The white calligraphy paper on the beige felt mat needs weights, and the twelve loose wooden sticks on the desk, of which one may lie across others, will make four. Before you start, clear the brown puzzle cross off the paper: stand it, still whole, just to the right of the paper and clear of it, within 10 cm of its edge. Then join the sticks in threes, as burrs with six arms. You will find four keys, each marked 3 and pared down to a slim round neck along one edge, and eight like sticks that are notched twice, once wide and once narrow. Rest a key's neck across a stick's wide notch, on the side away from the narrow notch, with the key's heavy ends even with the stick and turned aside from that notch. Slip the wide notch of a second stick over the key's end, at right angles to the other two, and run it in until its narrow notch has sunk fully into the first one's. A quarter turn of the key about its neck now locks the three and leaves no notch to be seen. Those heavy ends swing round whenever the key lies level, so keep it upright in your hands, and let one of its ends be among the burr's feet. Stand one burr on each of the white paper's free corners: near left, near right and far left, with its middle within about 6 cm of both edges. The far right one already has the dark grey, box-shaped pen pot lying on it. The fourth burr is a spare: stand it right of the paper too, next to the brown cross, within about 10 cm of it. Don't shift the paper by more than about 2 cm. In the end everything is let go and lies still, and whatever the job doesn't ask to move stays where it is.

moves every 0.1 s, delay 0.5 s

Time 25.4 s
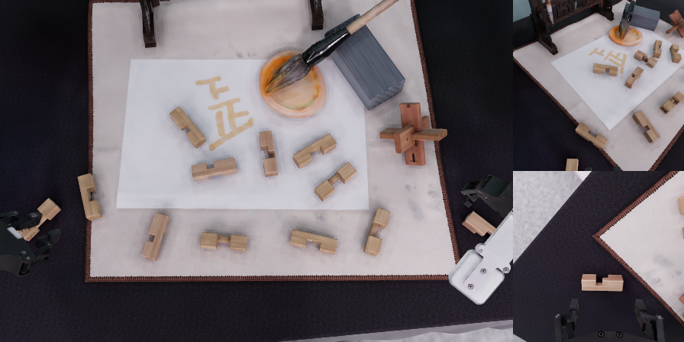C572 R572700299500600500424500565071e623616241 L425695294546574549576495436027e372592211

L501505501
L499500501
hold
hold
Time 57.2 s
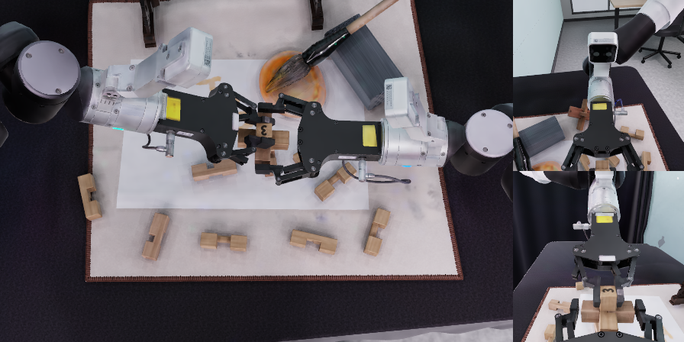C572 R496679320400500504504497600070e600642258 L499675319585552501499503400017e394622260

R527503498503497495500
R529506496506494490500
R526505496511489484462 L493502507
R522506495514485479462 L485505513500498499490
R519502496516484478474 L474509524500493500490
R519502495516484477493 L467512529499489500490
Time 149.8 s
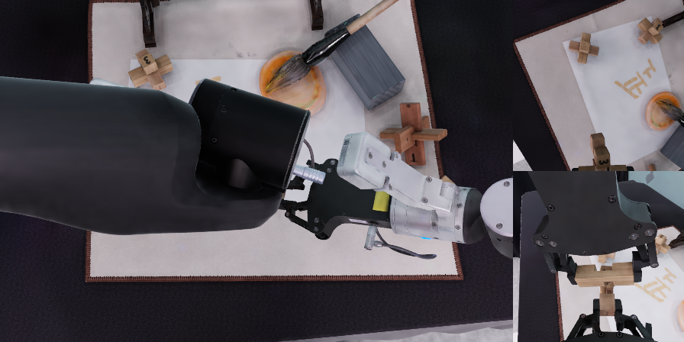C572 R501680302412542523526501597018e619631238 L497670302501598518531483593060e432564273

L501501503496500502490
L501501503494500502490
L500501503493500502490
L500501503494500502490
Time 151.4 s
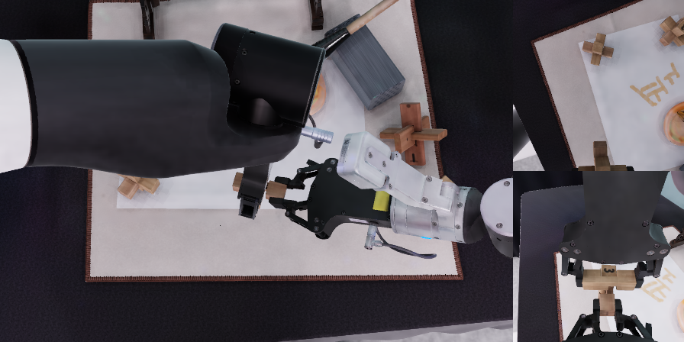C572 R501680302412542523526501596018e619631238 L496674304495600500526501596060e438569277

L502503501500500499490e494509503
L502503500499500497490
R499498499 L501502498499499497490
L500502497
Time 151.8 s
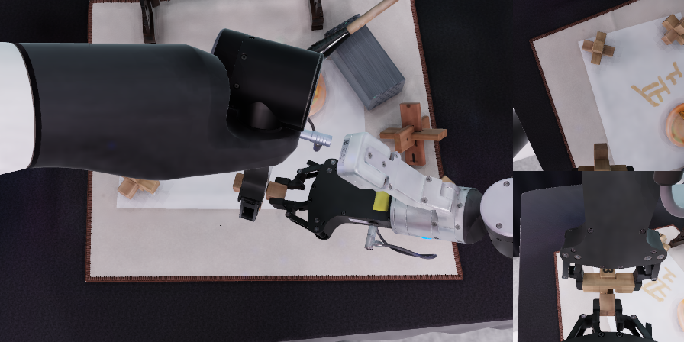C572 R502680302412542523526501596018e619631238 L496676304495600500526501596060e438570277

L501502496500499498490
L501502495500498499490
L501504495
L501506497499499499490
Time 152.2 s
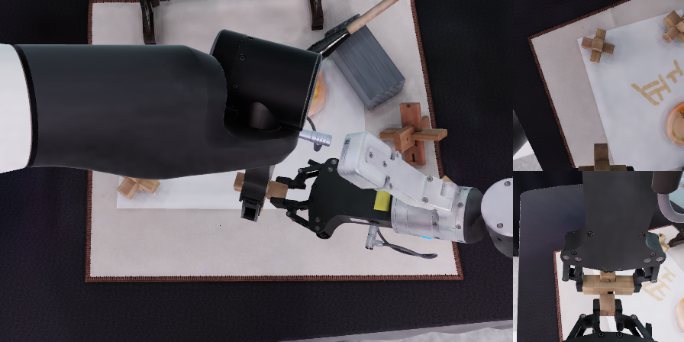C572 R502680303412542524526501596018e619631238 L497676304497600500526501596060e436573278

L500507498
L499508500499502500490
R499498502 L499508500
R498497501 L498506499
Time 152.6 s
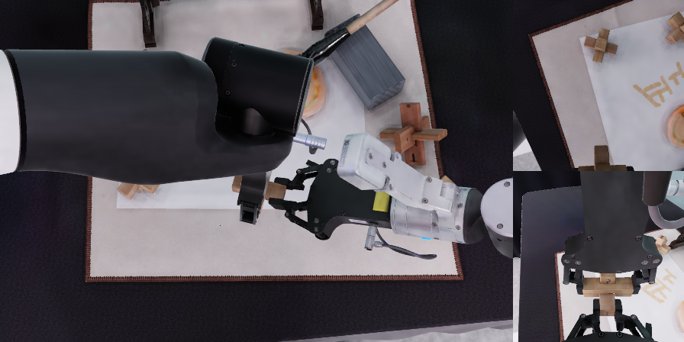C572 R501679302412542523526501597018e619631238 L496677303498600500524500597060e435574278

R498496500 L500500500
R498496500
R498497500
R498498500 L500502499
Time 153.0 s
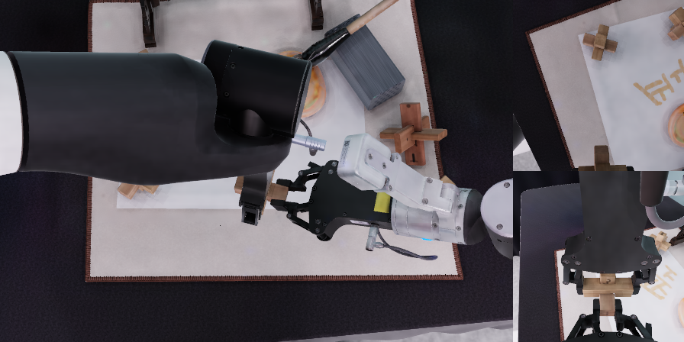C572 R502681302413543523526501596018e619631238 L497679304499600500525500597060e434575279

R499498500 L500502499
R499498500 L499499499
R499498500 L498496499
L497494499
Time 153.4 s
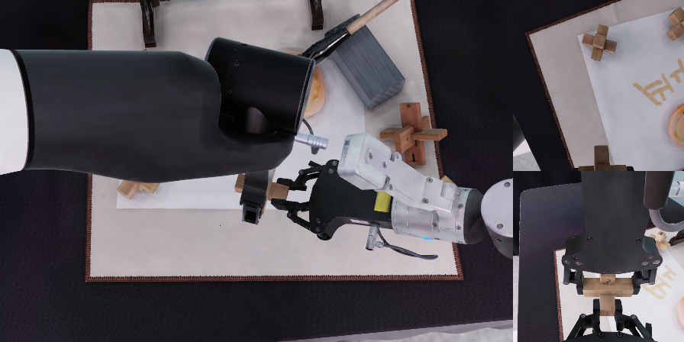C572 R502681302413543524527501596018e619631238 L497679304498600499525501597060e435574279

L497493498
R501503500 L498496498
R503505500
R503506500
R503506500
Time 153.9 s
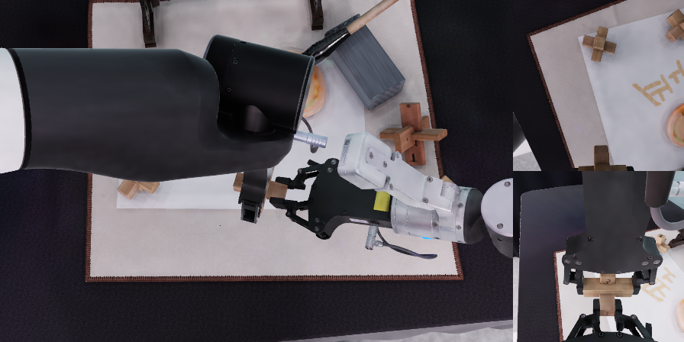C572 R501679302412542524526501596018e619631238 L497677304498600500525501597060e435574278

R503505500
R502503501
R502502500
hold
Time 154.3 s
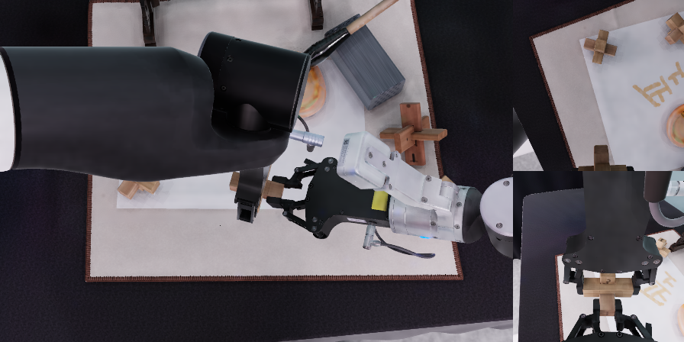C572 R501678302412541523526501597018e619631239 L496676303498600500525501597060e434573278

hold
hold
hold
L502501500500498496490
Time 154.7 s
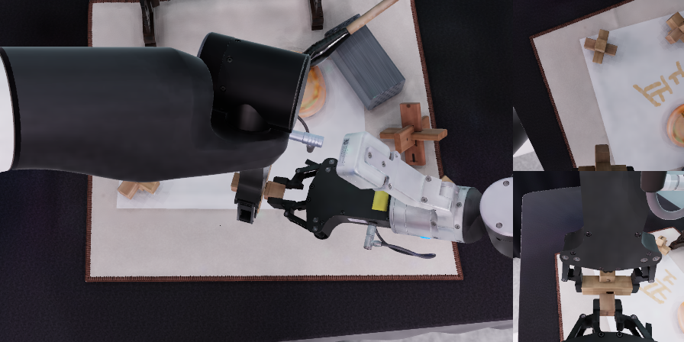C572 R501679302412541523526501597018e619631239 L496676303498600500526501597060e434573278

L503502500499497493490
L501503498499498496490
L500503496
L501504496500499500490
L501506498499498500490
L500507499499501500490
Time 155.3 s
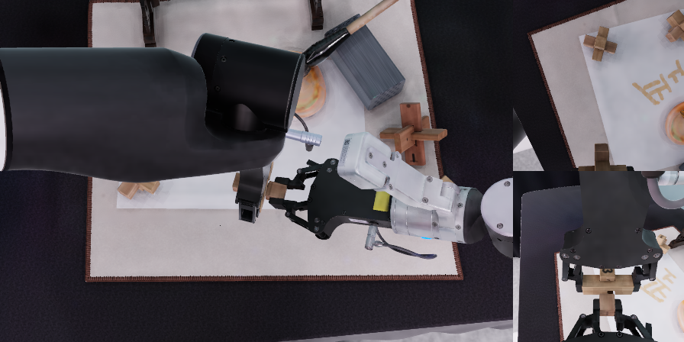C572 R502680302412542523526501597018e619631238 L496676304502600500524500597060e432573278

L499508501499504500490
L499507501500504500490
L499504501
hold
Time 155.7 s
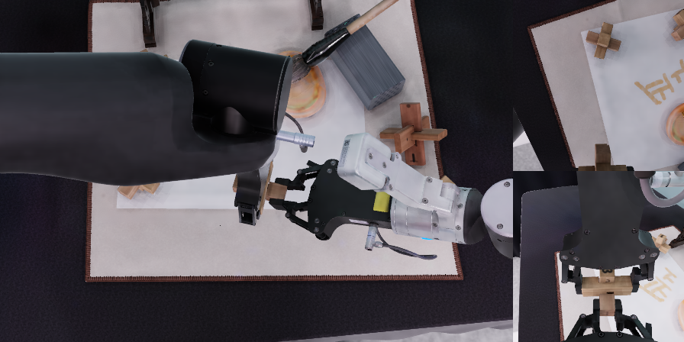C572 R502680302412542523526501597018e619631238 L496677303504600500522499598060e430575278

hold
hold
L500500500
L500498500500500499490
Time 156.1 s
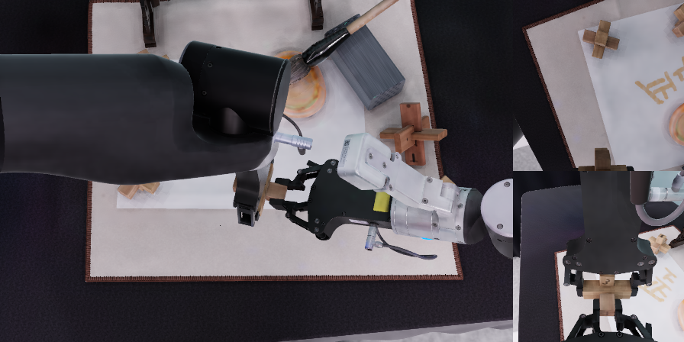C572 R502680302412542523526501597018e619631238 L496679303504600499525500597060e430576279

L500498500
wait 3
L501497501
L501495501
L501494501500501500490
L501493501
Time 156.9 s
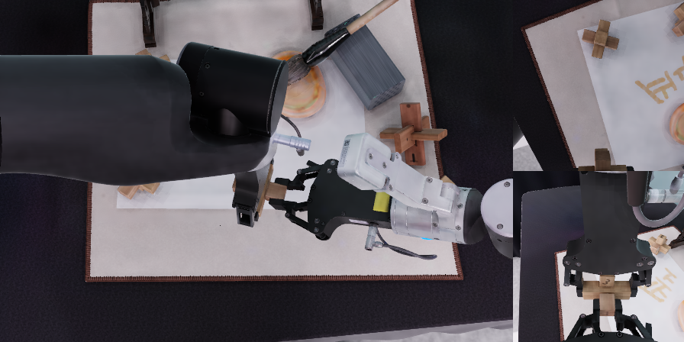C572 R501680302412542523526501597018e619631238 L496680303505600499525500597060e430576278

L500497500
L500500499
L500504498
L500505499500498500490
L500507500
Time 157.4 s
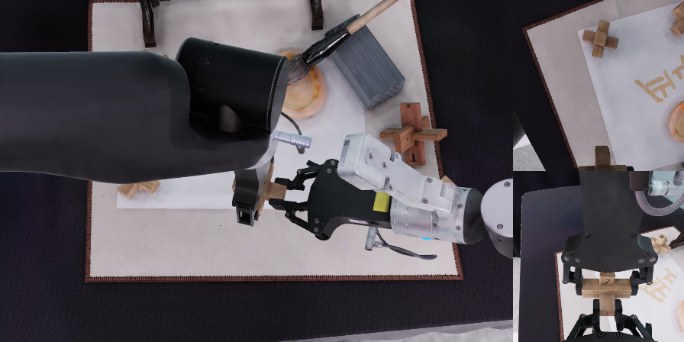C572 R501680302412542523526501597018e619631238 L496678303505600498526500597060e430575278

L500508501500501500490
L500506501
L500503501
L499502500
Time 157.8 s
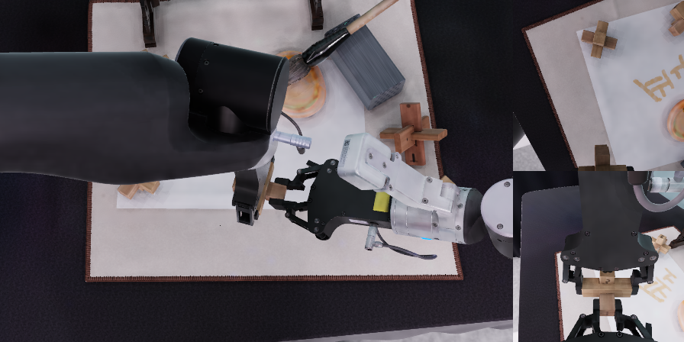C572 R501680302412542523526501597018e619631238 L496678303505600499526500597060e430575278

hold
hold
hold
hold
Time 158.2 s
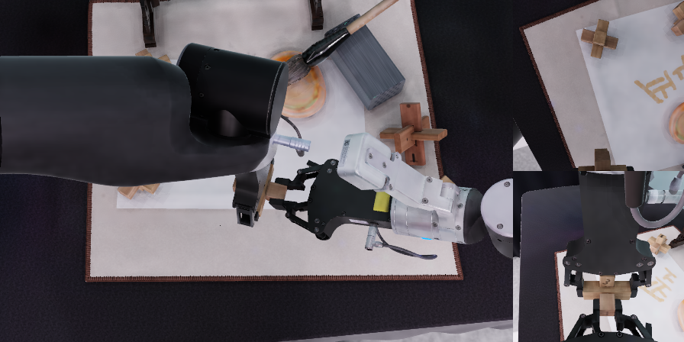C572 R502680302412542523526501597018e619631238 L496680303505600499526499597060e430576279

R500500500 L500500500
R501500500 L500499501500500499490
L500499501500500499514
L500499500500500500511
L500500500501500500509
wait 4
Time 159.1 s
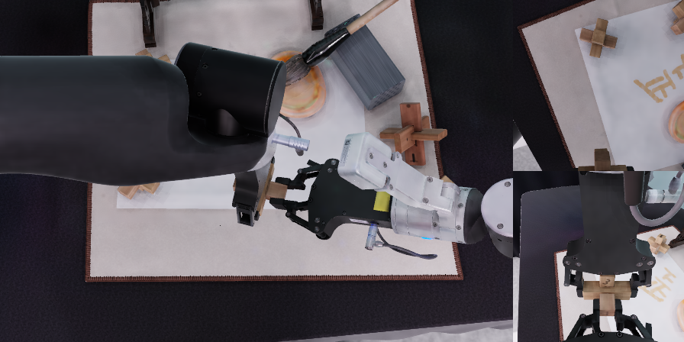C572 R502680302412542523526501596018e619631238 L496680304506600499526499597064e429576279

L500489500
L499479500
L498477502495500492500
L496480502490500485500
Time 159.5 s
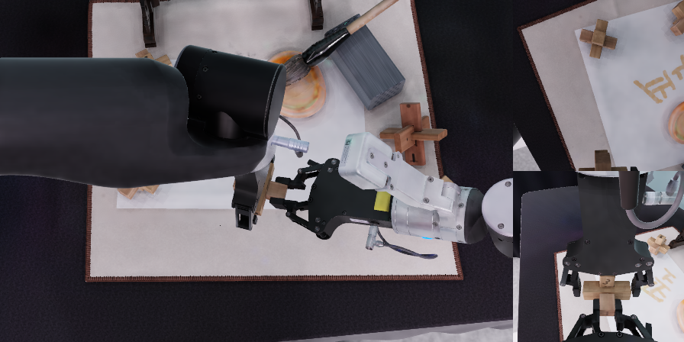C572 R502680302412542523526501597018e619631238 L496680303506600500526499596070e429576278

L491486506486498478462
L491492505483497474462
L490496505481493472474
L492497504481492472493
L491499504481490473500
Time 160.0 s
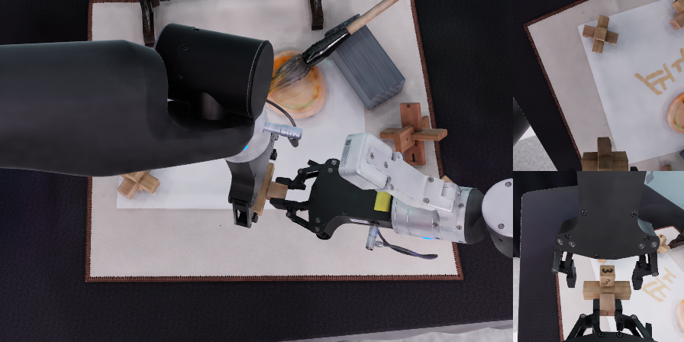C572 R502680302412542523526501597018e619631238 L496673303514599494528502596070e424575276

L492499504480488474500
L491500504480486475500
L491501504480485476500
R499500504500504500490 L491501503478483477500
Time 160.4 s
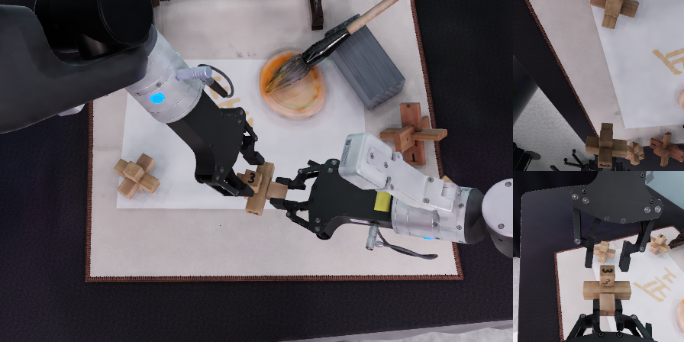C572 R502680302412542523526501597018e619631238 L494668304550582472527516595033e408585273

R498500507500508500490 L491501503477482479500
R496499507500513500490 L491502503477482481500
R495499507500517501490 L491502503477482482500
R494499506500519501490 L491502501475482483500
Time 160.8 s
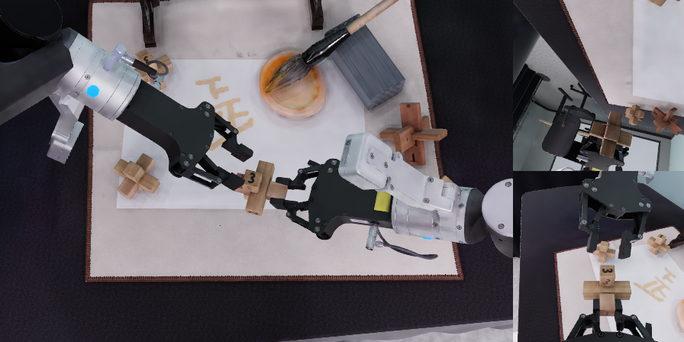C572 R502680302412542523526501597018e619631238 L491666305581546465521533592032e399601269

R495499506500521501490 L491502501474482484500
R494498505501521502490 L492502501473482486500
R493499504500520502490 L492502501472483488500
R493499503499517501490 L492501500472484489500
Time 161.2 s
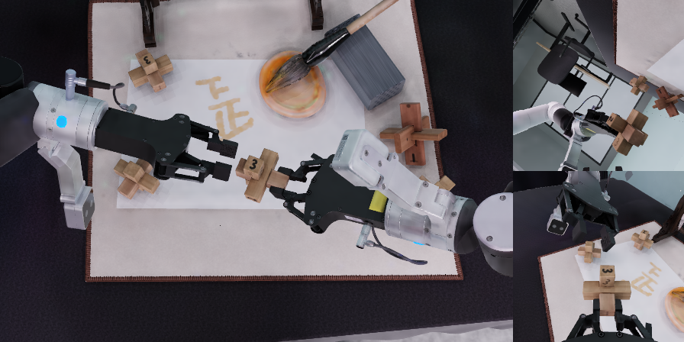C572 R502680306417542537541500591018e619632237 L488664307598508480512557581032e394614263

R493498503500515502490 L492501500471484489500e484508471
R494498503500513502490 L492501500470485490500e484505471
R494500502500511501490 L491500500469486490500
R494498503500508501490 L492499500469488490500
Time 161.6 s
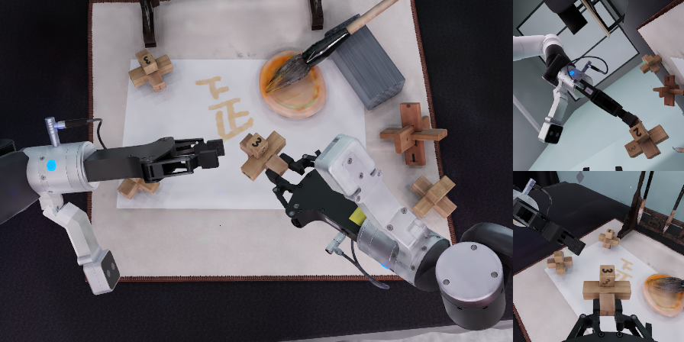C572 R502680311434541562568499573018e616639235 L485664309598483509509582557032e389622254

R495499504500506501490 L493500500469489491500
R497499503500503501490 L494501502468491491500
R498500501 L496500503468492491500
L501500503469494491500
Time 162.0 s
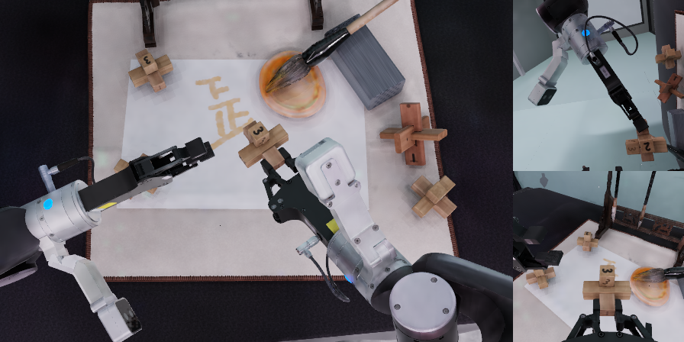C572 R501680313449540576583499556018e609649234 L481664311589480541513597520032e383623244

L506499503469496490500
L508500502468497489500
L509498502469498488500
L510498502470500487500
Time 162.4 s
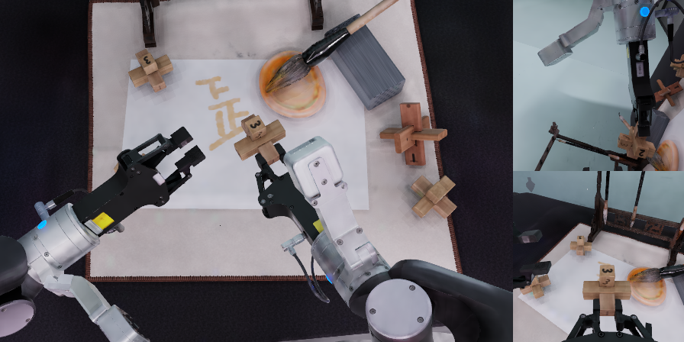C572 R499679314454540579586500551018e604653235 L477666313578494562527593476032e378619236

L510499502470501487500
L510499503473502486500e501503502
L510499504475502486500e503506505
L511503505479502488500
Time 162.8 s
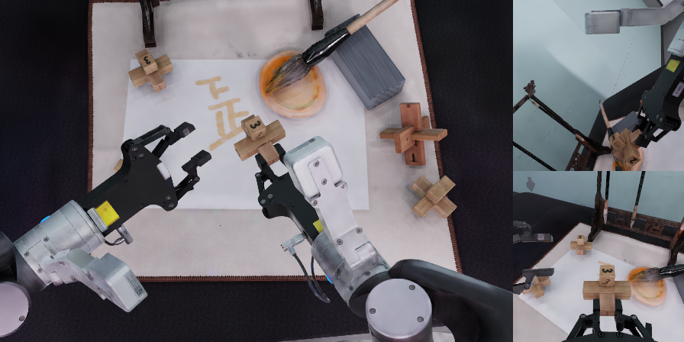C572 R499680314454540579586500551018e604653235 L479668314574514566543566438032e376616234

L513503506484503489500
L515503508492502494500
L515504509
L511501504
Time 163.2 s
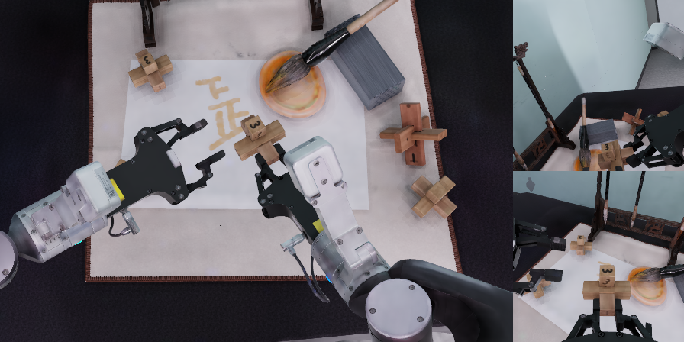C572 R499680314454540579586500551018e604653235 L483668315579525556551523417032e376615235

L504500501
hold
hold
L505500501501499499500
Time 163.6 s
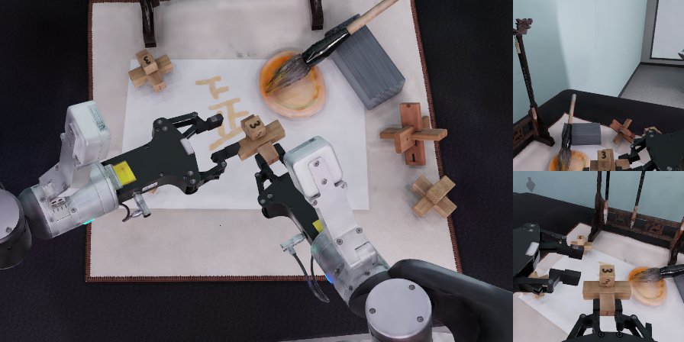C572 R499680314454540579586500551018e604653235 L488670317584526549550501414032e379618239

L510501503502498499500
L514503503
L515504505
L512504506
L511503505
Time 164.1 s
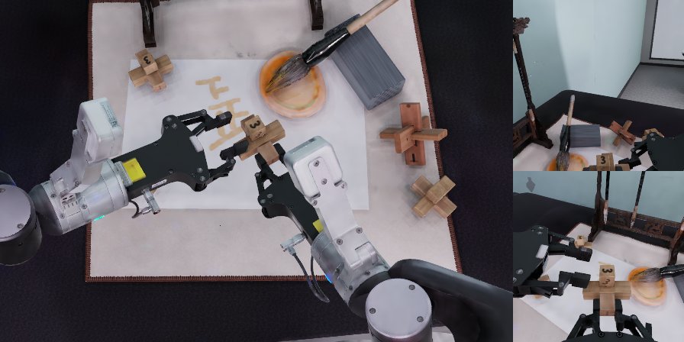C572 R499680314454540579586500551018e604653235 L490670319583525550551501414032e380620242

L508502504
L506501502
L502501502500500500468
L501501501500500500467
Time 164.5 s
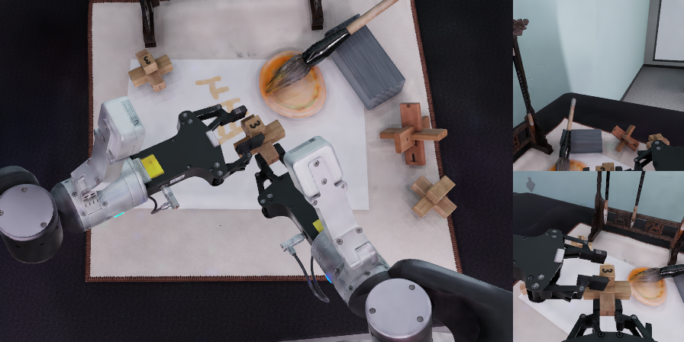C572 R499680314454540579586500551018e604653235 L495672321583524550552502414032e383622245

L501500500500500500480
L501500500499500500484
R501500501500493500490 L501500499500504500484
R502500502500485499490 L501500499500508500484
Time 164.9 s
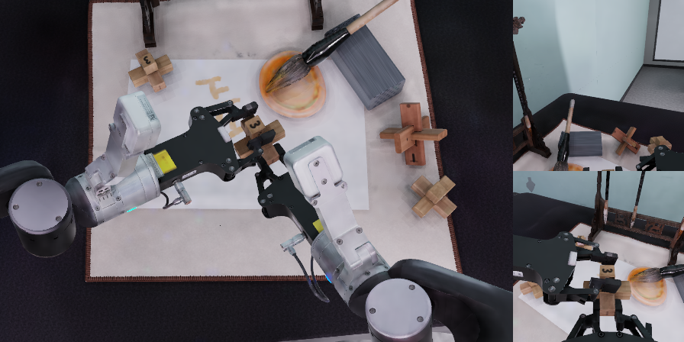C572 R499680314454540579586500551018e604653235 L497672322583524550552502414026e384623247

R505498504501482499490 L502499500500509500490
R505497505501483499490 L503498500500509500490
R505498505501483499490 L502498500501509500490
R504497506501483500490 L502497501501508499490
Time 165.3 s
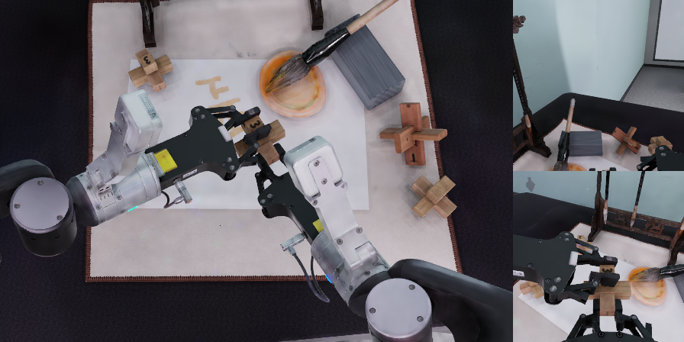C572 R499680314452540578585500552018e605652235 L497673322583524550551502414017e384623247

R504498506501483500490 L502498501500508499490
R504498506501483499490 L502498501500509500490
R503498507501483499490 L501498502501509500490
R503498508501483500490 L501498502501508500490
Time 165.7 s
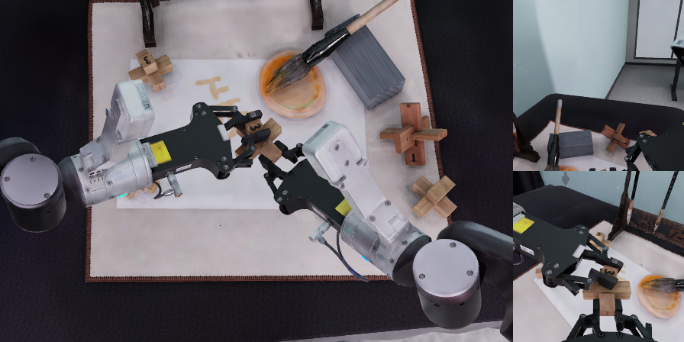C572 R500680315434541563570500572018e613642237 L497673321589525538539502408017e385622249

R502498508501483500490 L501499502500508500490
R502498508501483499490 L501498502500508500490
R501498508501483499490 L501498502500508500490
R500498508501483500490 L500499502501508500490
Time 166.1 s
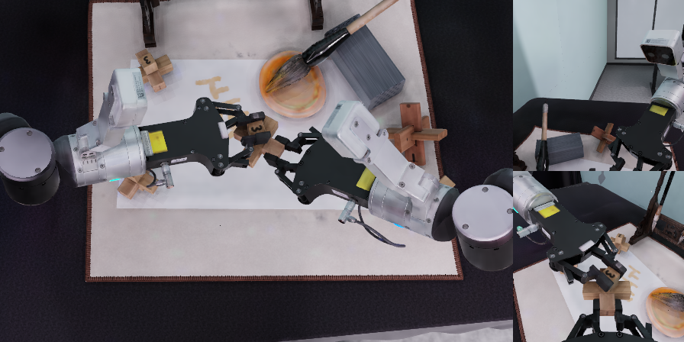C572 R501680316420541544548500587018e616636240 L498673320593524526526502404017e387622252

R500498508501483500490 L500499503501508500490
R500499508501484499490 L500499503500508501490
R499499507501491500490 L500499504500504501490
R499499505 L500499504
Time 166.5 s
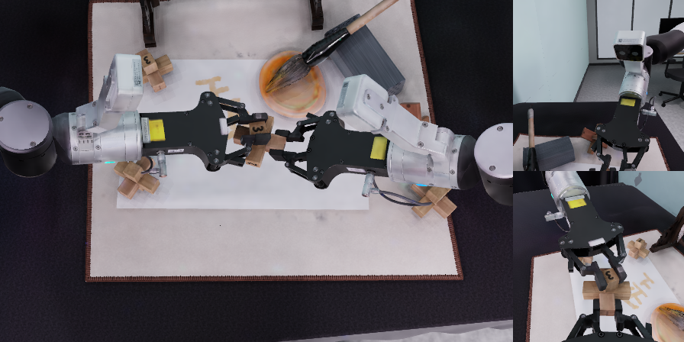C572 R502680318411541522524500597018e613635247 L498673320596524514514502401017e390623256

hold
Le500504498
Le500504498
hold
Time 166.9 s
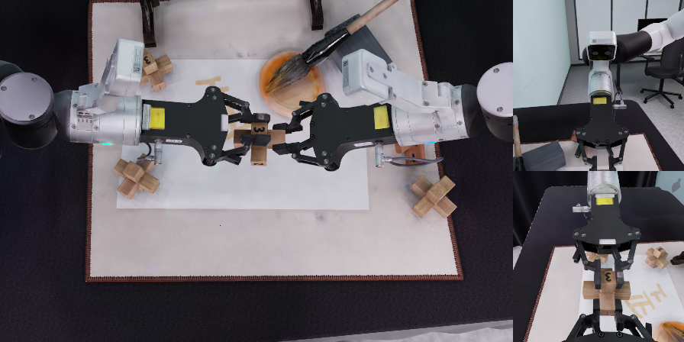C572 R502680320409541501501499600018e608636255 L499672320597525502502502400017e394623259

hold
hold
R500500500500500500516
R500500500500500500516
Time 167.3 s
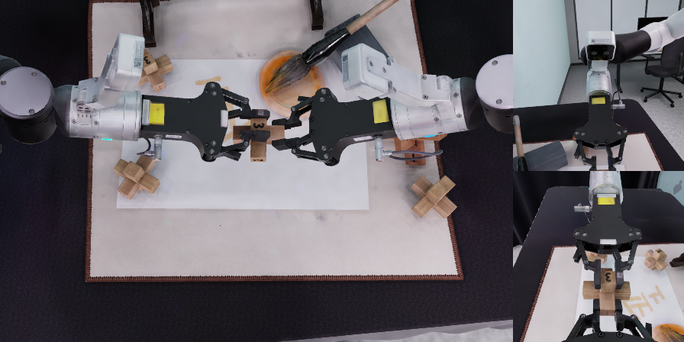C572 R502679320409541500500499600018e607636257 L499672320597525502502502400017e394623260

R500500500500500500513
hold
hold
hold
hold
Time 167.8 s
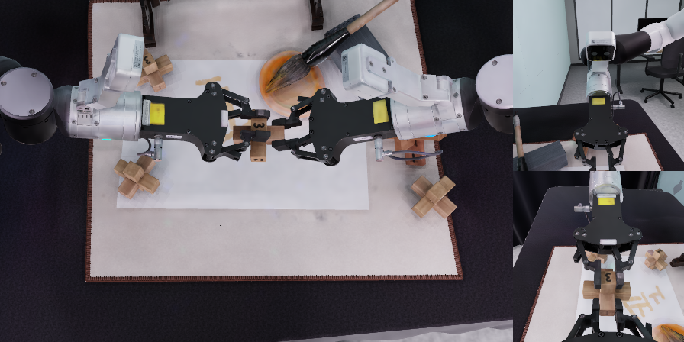C572 R502679320409541500499499600024e607636257 L499672320597525502502502400017e394624260

R508496500
R515493500
R523485502
R527478502
R523472503 L507504499
R517470502500501500500 L514507497500499500490
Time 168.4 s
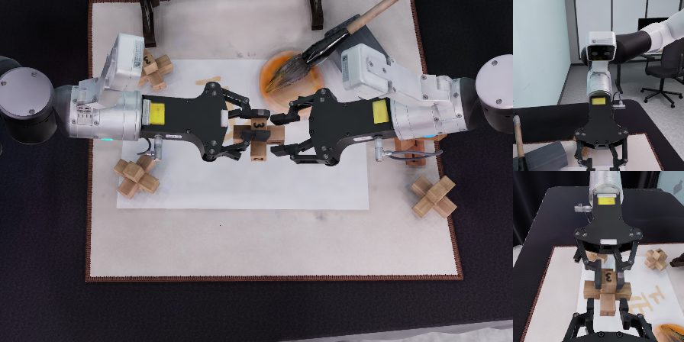C572 R502679320409541500499499600032e607635256 L499672320597525502502502400017e394624260

R510474501 L524512495500495499490
R507480502 L531516493499492499490
R503489501 L540521489498491499490
R502496501 L545523488498490499490
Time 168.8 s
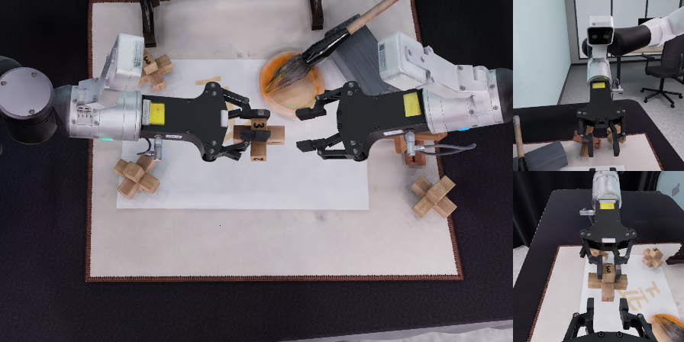C572 R510673320409540499499499600032e611631254 L499672320597525502502502400017e394624260

L543525486497491499490
L539525487498491500490
L526526491499494500490
L516526492e516521497
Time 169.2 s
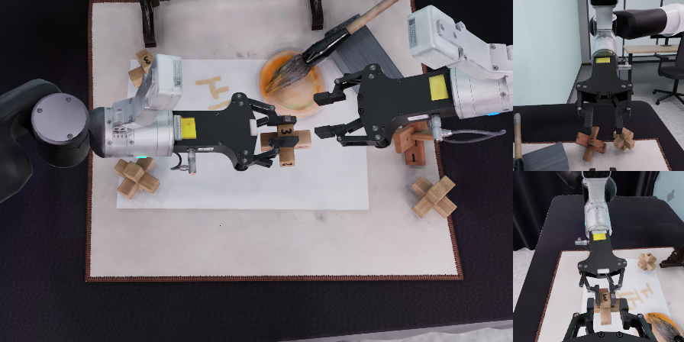C572 R514663320408540500499499600032e614628252 L509678320596525512512503401017e397628260

L505523499e511516496
L502516500
L501507500
L501502500
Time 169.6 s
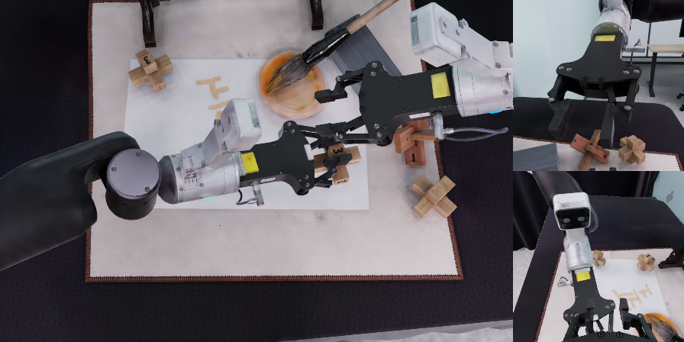C572 R514663320408540500499499600032e614627252 L524687317594525526526501403017e404636261

hold
hold
hold
hold
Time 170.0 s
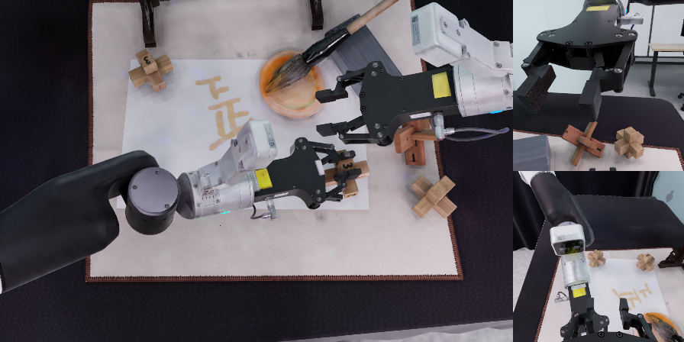C572 R514663320408540500500499600032e614627252 L527695316593525526527500404017e408641260

L500501498
L500503497
L500505498
L500505499
L500504499
L500504499
L500504499
L500504499
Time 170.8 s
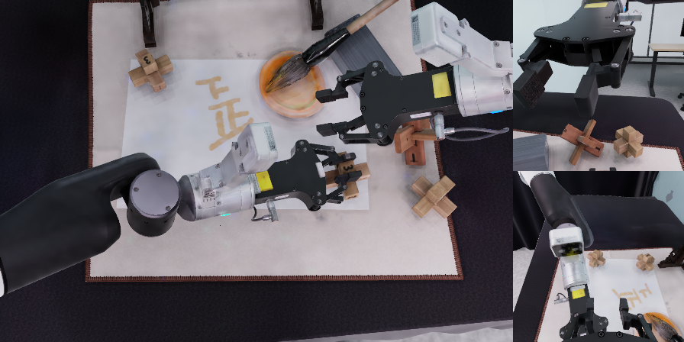C572 R514663320408540500500499600032e614627252 L527696316593524526527500404017e408642260

L500504499
L500504499
L500504499
L501504499
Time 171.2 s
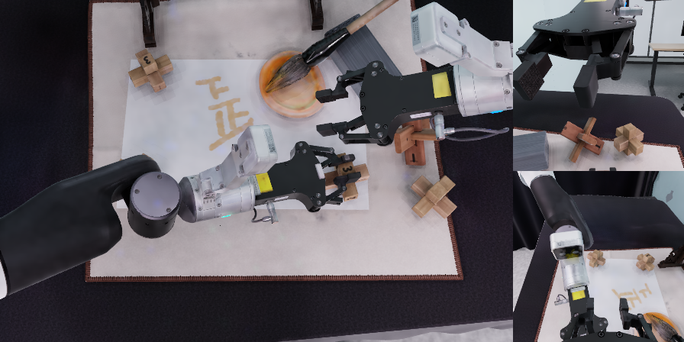C572 R514663320408540500500499600032e614627252 L527697316593524526527500404017e409642260

L501504499
L500505499
L499505498
L500500500
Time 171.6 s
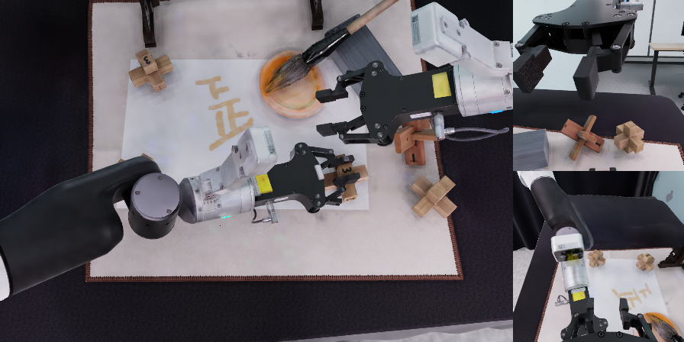C572 R514663320408540500500499600032e614627252 L527699316593524526527500404017e409643260

hold
hold
hold
hold
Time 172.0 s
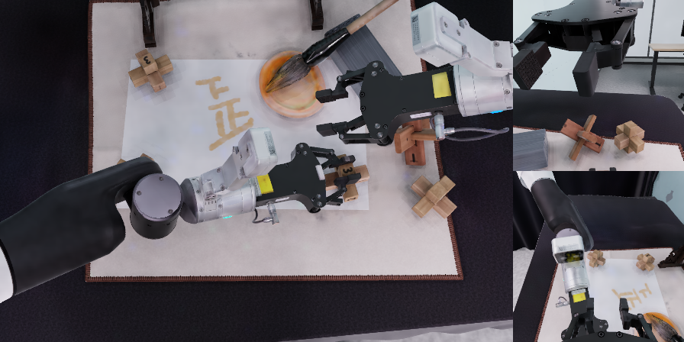C572 R514663320408540500500499600032e614627252 L527699316594524526527500404017e410643260

L499501500500500499516
L499501500500500499516
L500501500500500500512
hold
